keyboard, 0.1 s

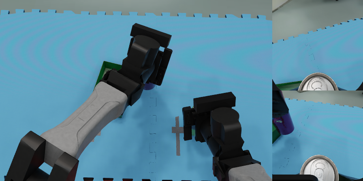R 178 815 257, -14 59 79, 98 -1 18, 74. L 36 764 399, 30 61 73, 92 0 -38, 55. Camera 918, 0 92 39, 100 0 0

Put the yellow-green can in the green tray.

L> r1 w1 x14
